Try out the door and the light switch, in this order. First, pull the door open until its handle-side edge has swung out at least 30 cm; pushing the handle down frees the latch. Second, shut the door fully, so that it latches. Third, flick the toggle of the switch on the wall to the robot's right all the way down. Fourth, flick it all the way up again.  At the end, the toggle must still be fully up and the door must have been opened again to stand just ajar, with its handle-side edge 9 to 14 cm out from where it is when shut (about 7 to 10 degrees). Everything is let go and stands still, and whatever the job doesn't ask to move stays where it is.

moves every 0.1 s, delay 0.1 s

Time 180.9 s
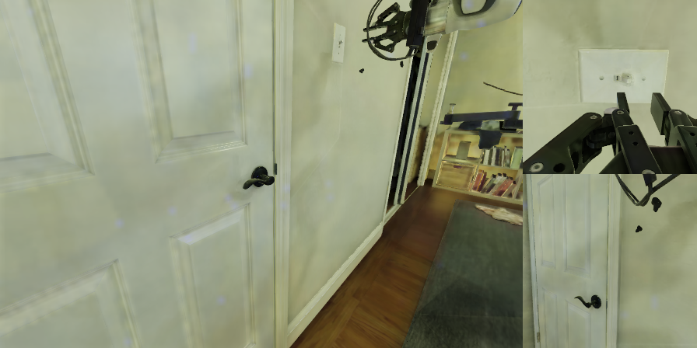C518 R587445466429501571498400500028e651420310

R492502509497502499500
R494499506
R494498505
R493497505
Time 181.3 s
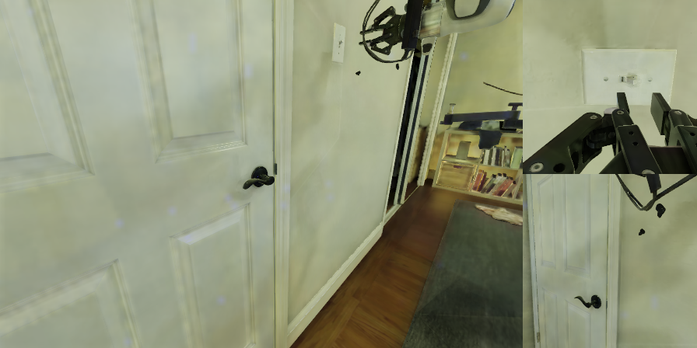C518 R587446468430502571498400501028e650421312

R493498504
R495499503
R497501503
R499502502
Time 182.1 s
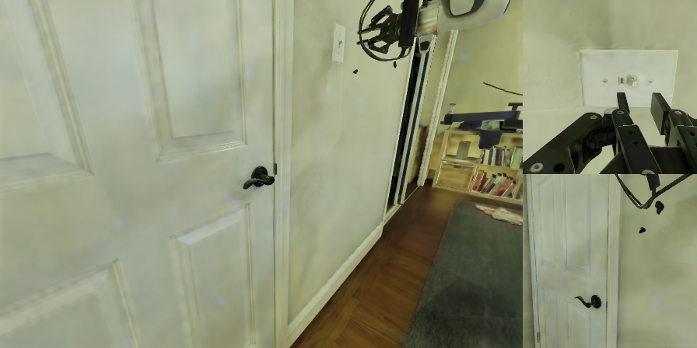C518 R585445469430504572497400503028e650422313

hold
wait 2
R495501506
R489501512
R481501519
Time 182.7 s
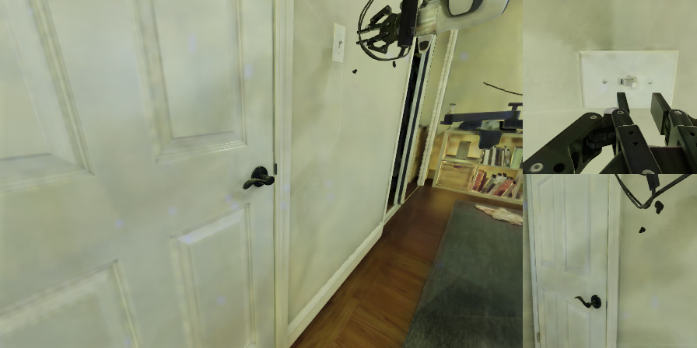C518 R585445469430504572497400503028e649422314

R476502524
R475502526
R477501526
R484500522
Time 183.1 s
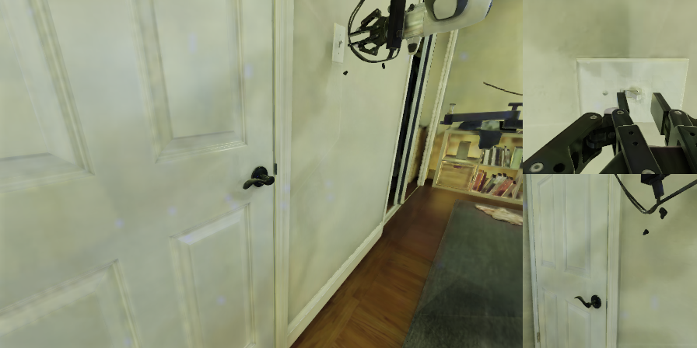C518 R577446475430505571497400503028e646426319

R489499517
R495498511
R498497507
R499497504
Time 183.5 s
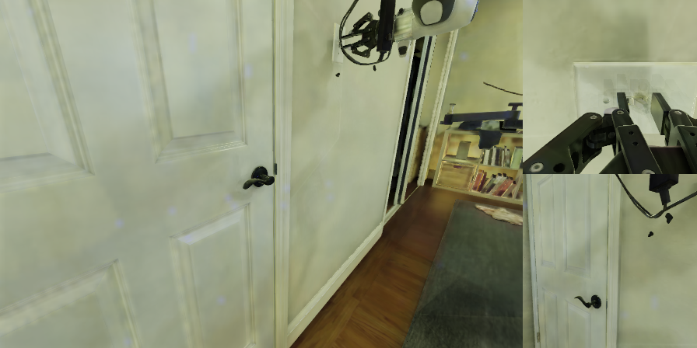C518 R575446479430504572497400503028e644429323

R500498502
R499499501
R498500502
R498500502
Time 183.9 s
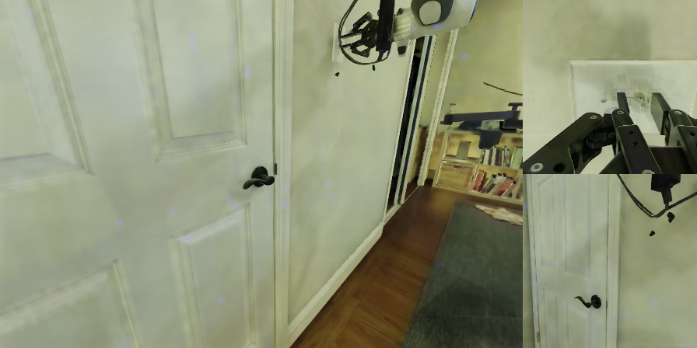C518 R575446479430504572497400503028e644430324

hold
hold
hold
hold
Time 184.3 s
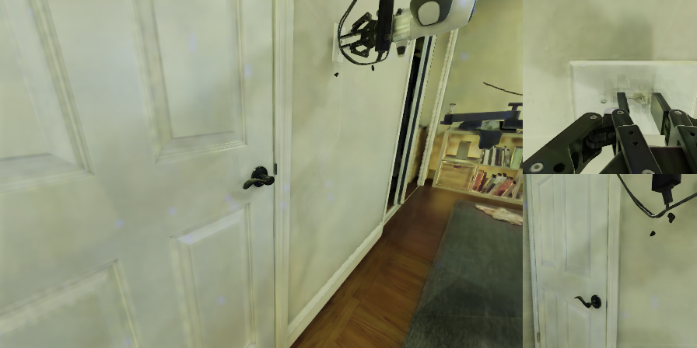C518 R574446480430504572497400503028e643430325

hold
R501503499
R502506498
R502510498
R502512497
R502514497
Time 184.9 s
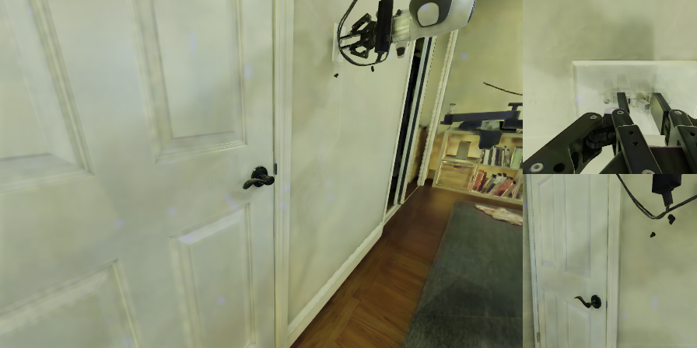C518 R574447480430505572497400504028e643430325

R502514496
R502517496
R502521496
R502523496
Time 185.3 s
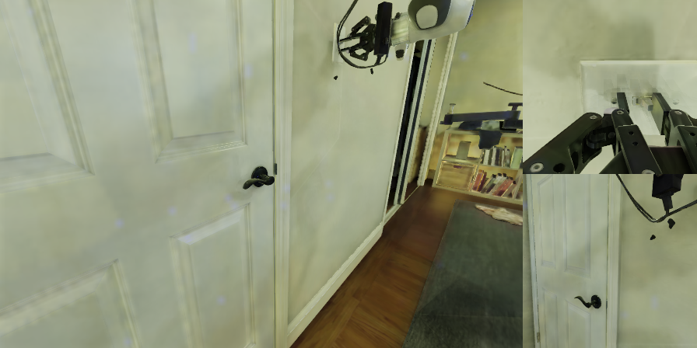C518 R574449480431505572497400504028e643431325

R502525495
R502525495
R502523495
R502521495
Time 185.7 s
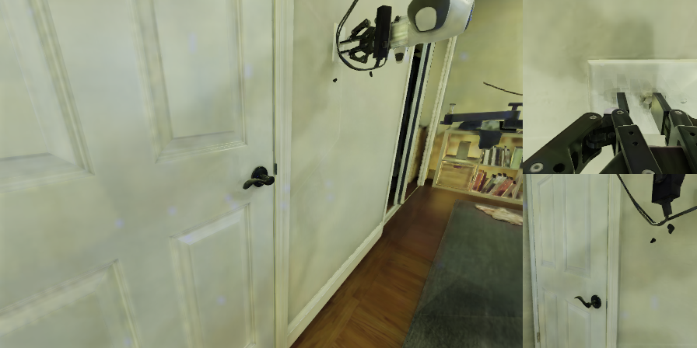C518 R574450481431504573498400503028e643431325

R502521495
R502521495
R502521495
R502521495
R502521495
R502513495
R502504494
R502496494
R502488494
R502484494
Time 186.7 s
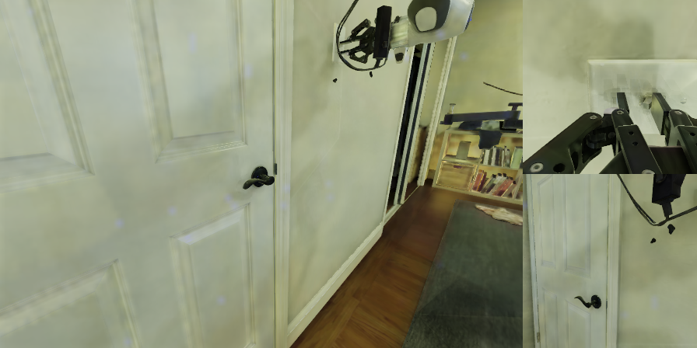C518 R574450480431504572497400503028e643431325

R503480494
R503480494
R503481494
R502483494
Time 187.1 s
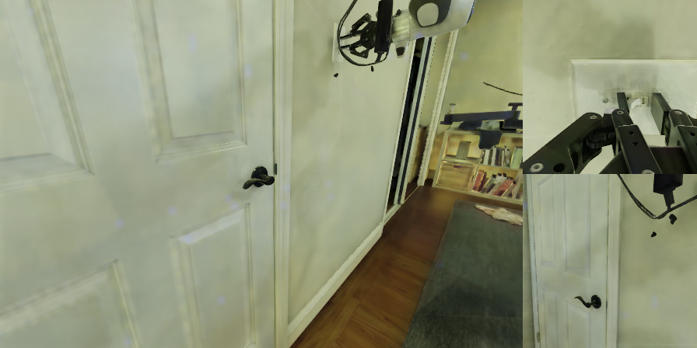C518 R574446480431504572497400503028e643431325

R502481495
R502478495
R501475495
R501479495
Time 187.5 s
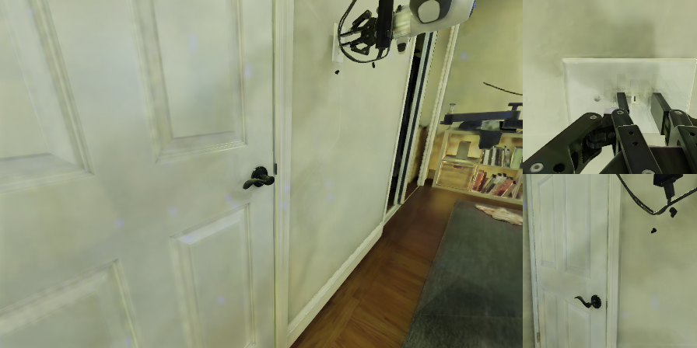C518 R575444480431505572496400504028e643430325

R501482495
R501485495
R501485495
R501485495
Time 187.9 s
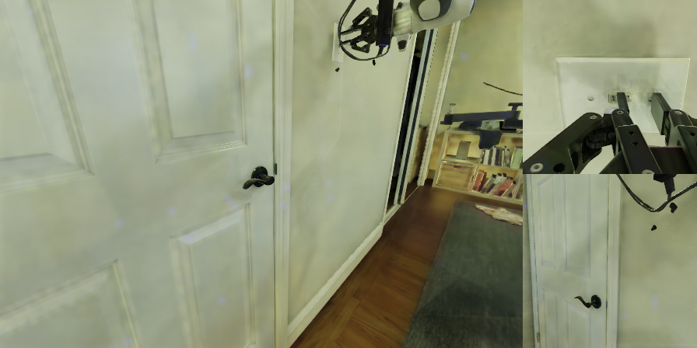C518 R575443480431506572496400504028e643430325

R501485495
R501485495
R501486495
R501493495
R501500495
R501505494
R501511494
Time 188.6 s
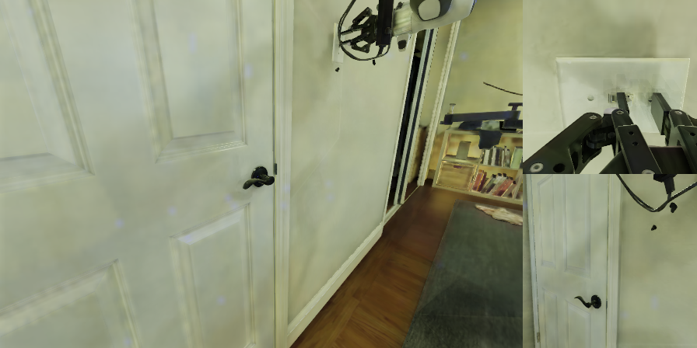C518 R575443480431506572496400504028e643430324

R503511492
R505512490
R514512482
R522513474
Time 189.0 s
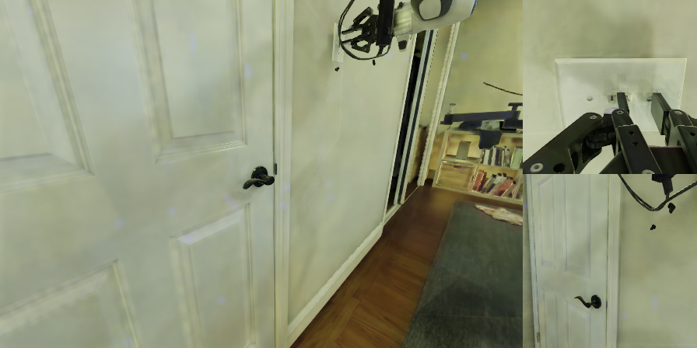C518 R575442479431504572498400503028e644428322

R531517463
R538524453
R524542445495496497500
R508555440491493495500
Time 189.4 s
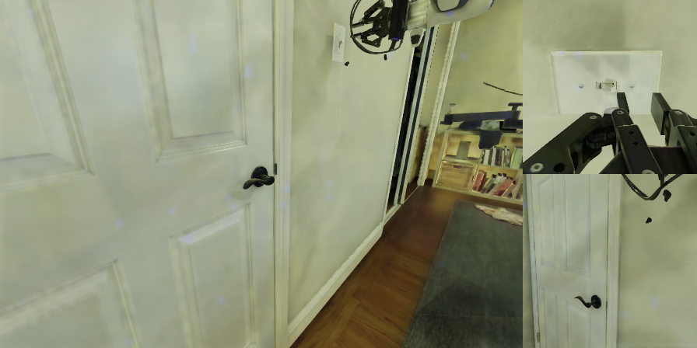C518 R583439471431503572499400502028e648423315

R485568438484488492505
R469577438479484489505
R458582439475482488508
R453583441474482488500
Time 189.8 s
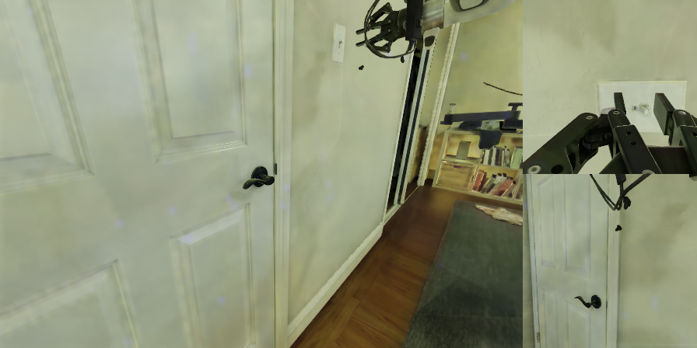C518 R577452456423518562490402517033e650419307

R451584442473483488508
R451585442473483488500
R451585442473483488507
R451586444473483488500
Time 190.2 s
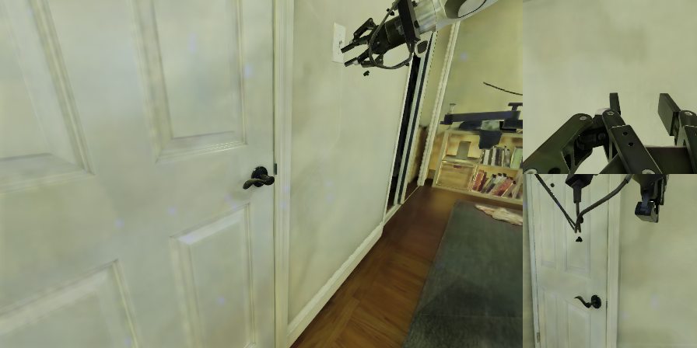C518 R562467442418537544477409535041e648419305

R450587445472483488507
R450588446472483487500
R449588447471482487508
R447585450470481487505
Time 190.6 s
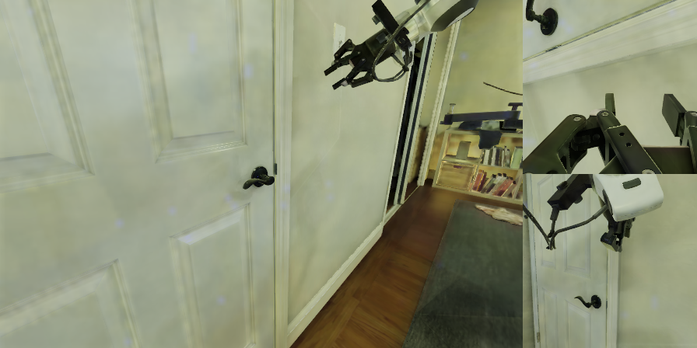C518 R545489422419556514458426552049e644422309

R446583453474483489506
R446582456478486491500
R444582455485491494500
R444582453490494496500
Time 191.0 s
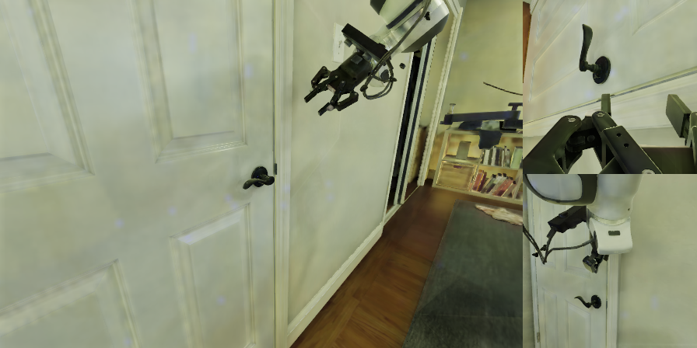C518 R529507407424564490444443560055e636427316

R444581454494497498500
R444579456496499499500
R445576463
R448574469
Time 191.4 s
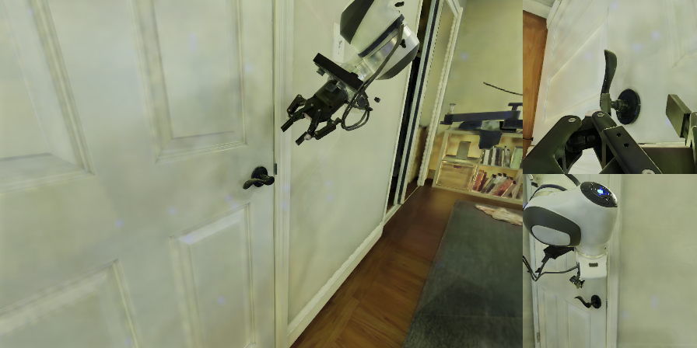C518 R514523395426566485441447560055e628433319

R452567480
R454562489
R459556495
R463552497
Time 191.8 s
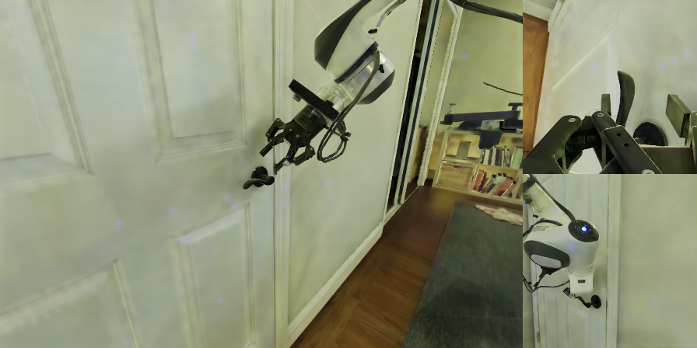C518 R499537387427566485440448560055e620440322

R470546498
R476541498
R485533499
R492527499
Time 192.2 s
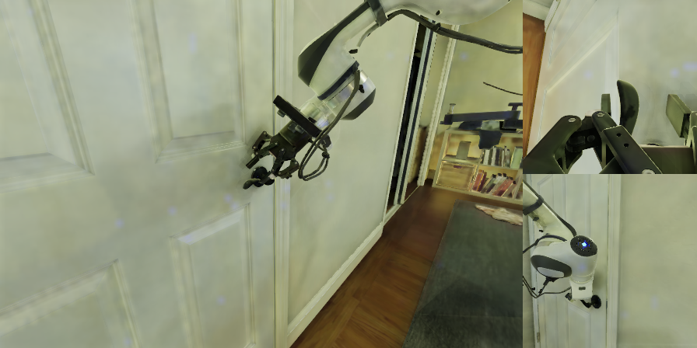C518 R490545386426566485440447560055e614447325

R497523499
R499522498
R500522497
R500523497
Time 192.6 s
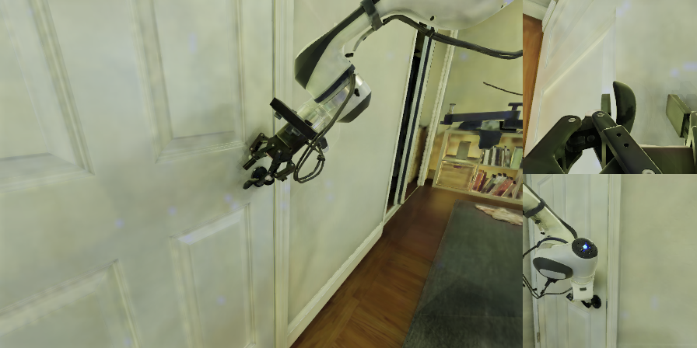C518 R489545387426565485441447560055e612450326

R501521497499500500460
R500515498500500500460
R500506500500500501460
R499499501500499501460
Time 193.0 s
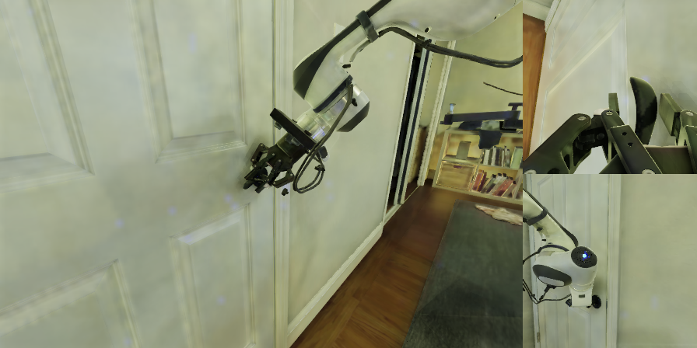C518 R489552386426566485441448561033e611452327

R500496501500499501467
R503498498500499500477
R504499497500499500479
R504499497500499500479
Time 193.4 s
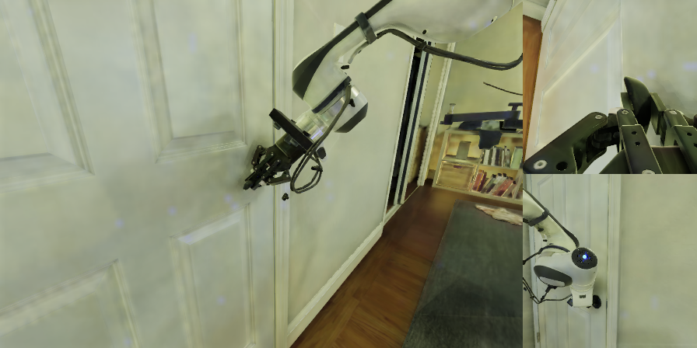C518 R489551387425565485441447561021e611452327

R504499497500499500479
R504499497
R504499497
R504499497
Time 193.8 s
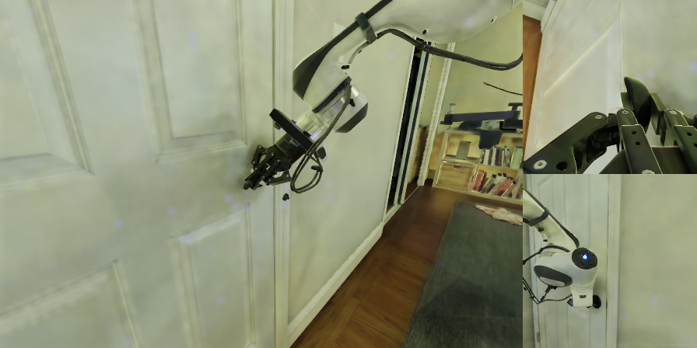C518 R489551387425564485442446561021e611452327

R504500497
R504500497
R504500497
R504500497
R504500497
R504500497
R504500497
R504500497
R504500497
R502501498502499496490
R501502499504499494490
R501506499509499490490
R502511499513499485490
R502514500517500481490
R503515501519500480490
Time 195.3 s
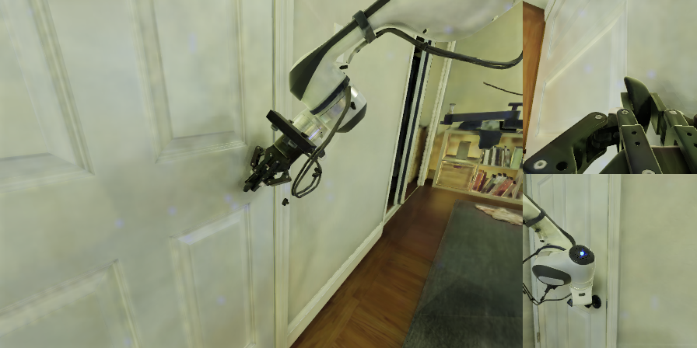C518 R489553387431572490436447556021e608452324

R504516502519500479490
R504515502520500479490
R505515503520500479490
R506515504520500479490
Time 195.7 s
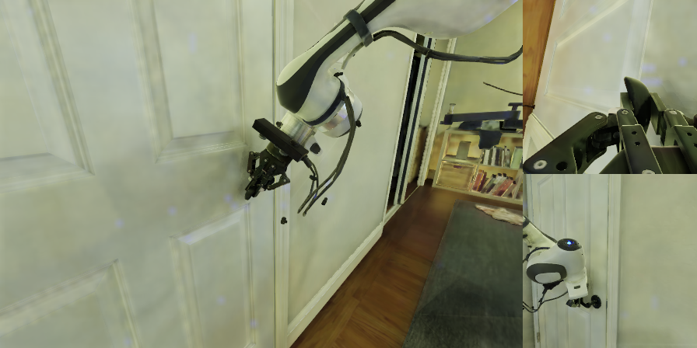C518 R489557387444583502428450548021e603453317

R507514504520500480490
R508514505520501480490
R513511498517502482490
R516509493515503485490
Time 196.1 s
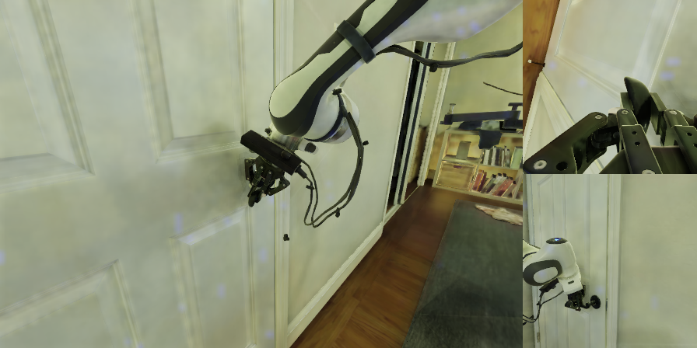C518 R492562388462591519419458540021e596454307

R519505485510504490490
R521502478507505494490
R523498471502506500490
R524495465498507504490
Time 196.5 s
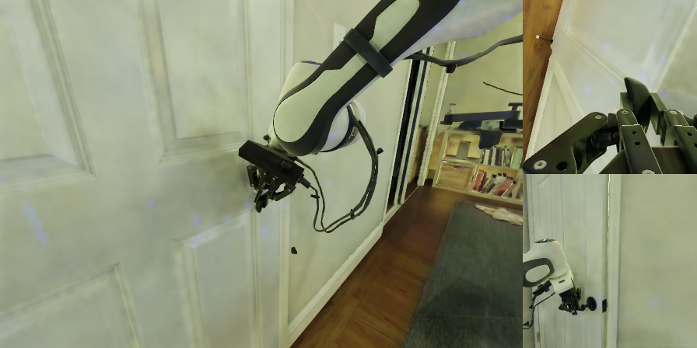C518 R497563384469592525417461540021e594453300

R523492463495507508490
R521489462492507512490
R516489468492506511490
R512490475494504510490
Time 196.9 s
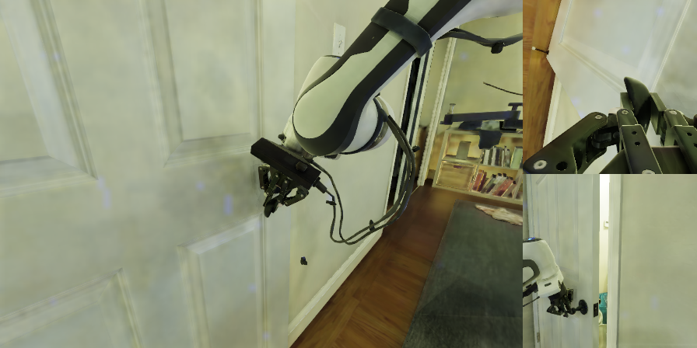C518 R503562373463590522424457549021e600444297

R507493485497502506490
R503495493499501504490
R500496499
R498496502
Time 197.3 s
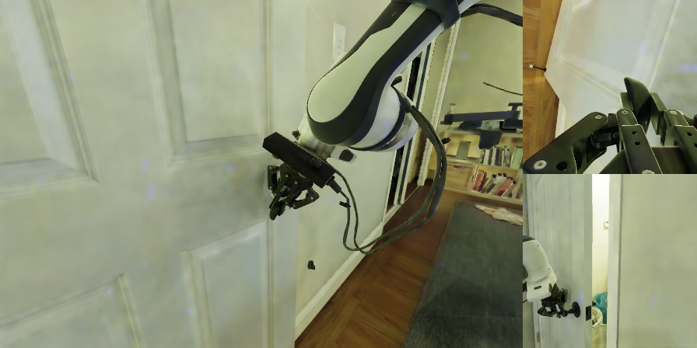C518 R505561369459589519427456553021e604440299

R497497503
R497497503
R497497503
R498497503
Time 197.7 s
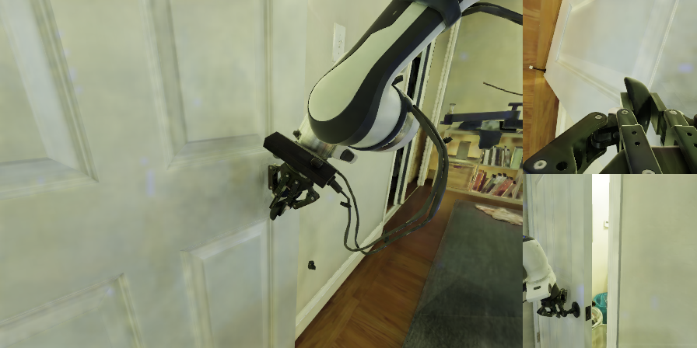C518 R505561369459589519428456553021e604440299

R498497503
R498497503
R498497503
R498497503
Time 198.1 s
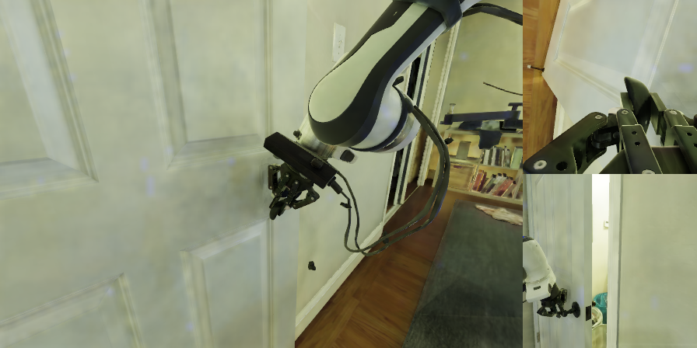C518 R505561369459589519427455552021e605440300

R495493503497500506490
R492489504492499511490
R492483502486499519490
R492479501481499523490
R494476500480500526490
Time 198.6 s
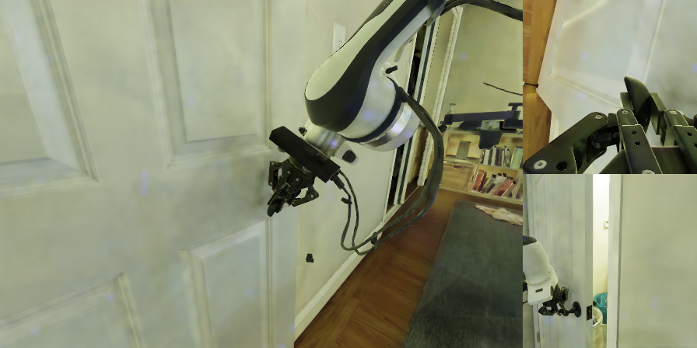C518 R504558369446583511434450556021e610439308

R495476501480500526490
R496479502483500522490
R496482505487499518490
R496488507492500511524
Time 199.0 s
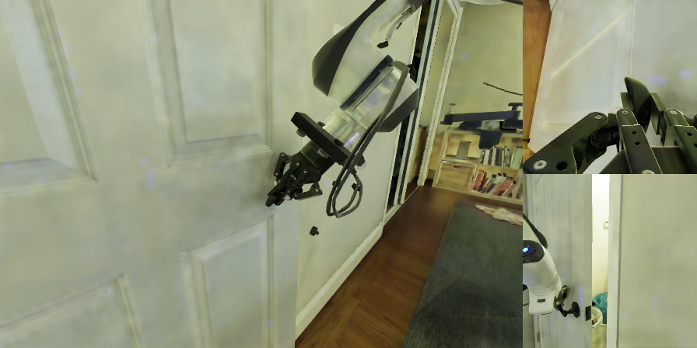C518 R504553367429571498445448565021e620438319

R495492508496500506524
R495494508498500503524
R493495503497501503517
R490496497496501503508
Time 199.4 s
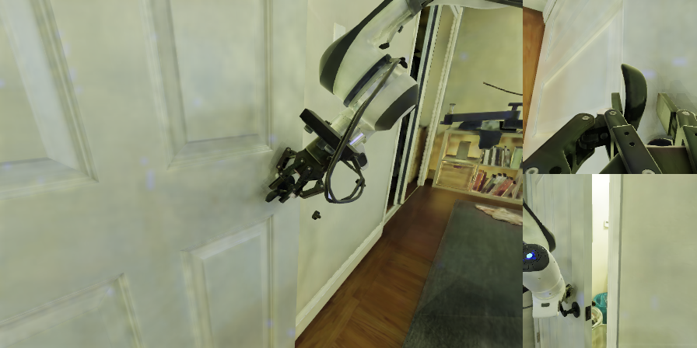C518 R505551371426567496448445565046e623438322

R488496494495501502500
R489497494496500502500
R492499497496501501500
R495501499497501501500
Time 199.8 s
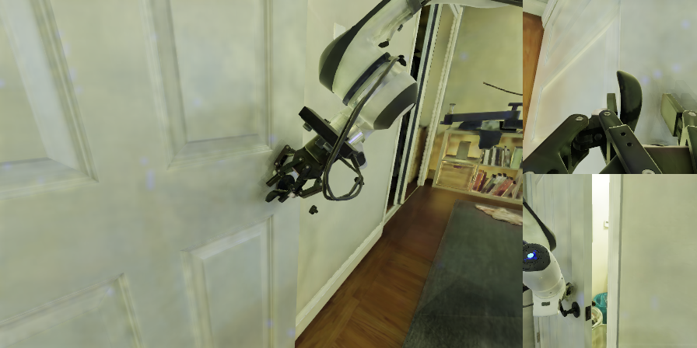C518 R503550369425565495448446566046e623438322

R497503500
R498504501
R499504501
R505498502
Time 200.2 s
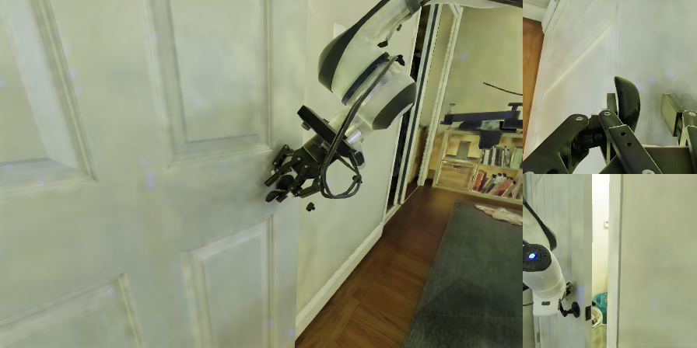C518 R503550369424565494449447568046e623438323

R510492502
R523481503
R534470503
R546461502500500499530
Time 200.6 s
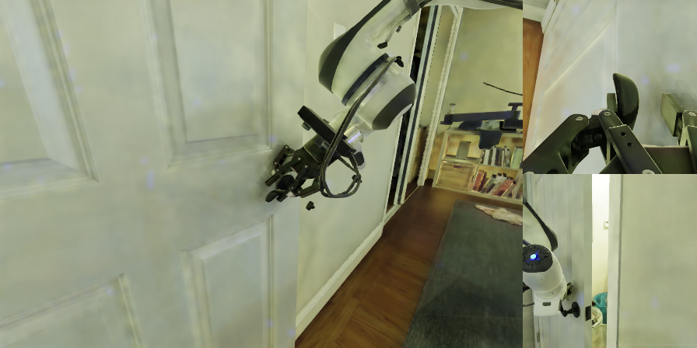C518 R504548370424564494450447568046e625436321

R555456500501500499529
R553460498501500498539
R548468494501499497530
R536481490501498497520
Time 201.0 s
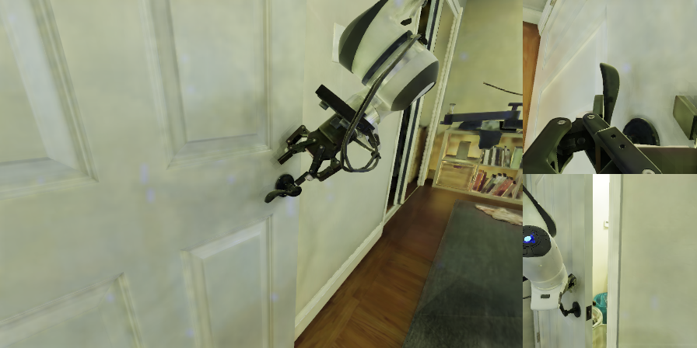C518 R513538374422563495452446569072e630430317

R527492488501498496511
R520499489501498496500
R517502491501498497500
R515501492501498497500
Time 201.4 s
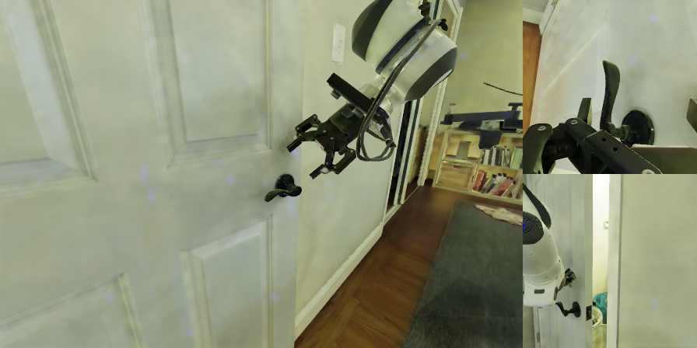C518 R517534372423563495452446569087e634426313

R514500493501498497500
R512499495501498498500
R509498496
R505498498
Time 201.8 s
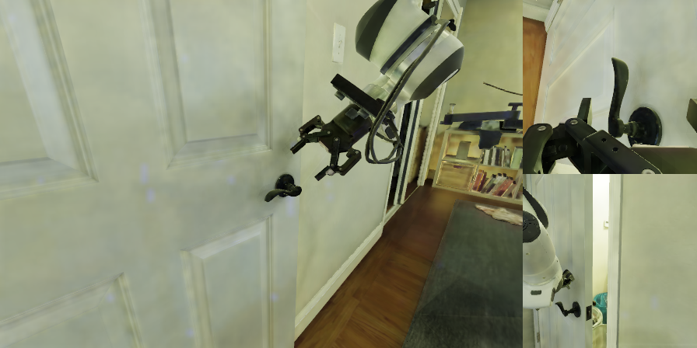C518 R520535371424565494450447568087e635425311

R502499499
hold
R497500500
R497501501
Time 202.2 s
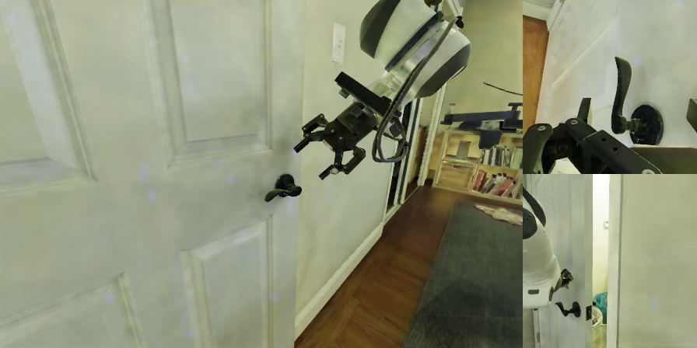C518 R521534370424565494449447568087e635424310

R497501501
R497501501
R498501502
R498501502
R498501502
R498501502
R498501502
R498501502
R498501502
R498501502
R498500502
R498500501
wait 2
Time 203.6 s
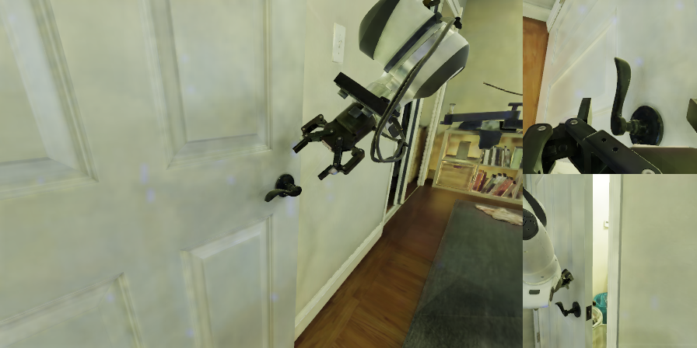C518 R520534371424565494449447568087e635424311

hold
hold
hold
hold
